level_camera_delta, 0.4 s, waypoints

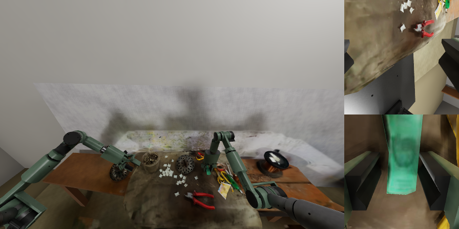R 276 791 485, 0 100 -2, 100 0 4, 35. L -205 597 378, 76 65 -8, 64 -76 -8, 73. Base. Camera 805, 0 53 85, 100 -1 0

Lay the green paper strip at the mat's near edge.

R500492496500500501494 L500500500500499501501 B500500500
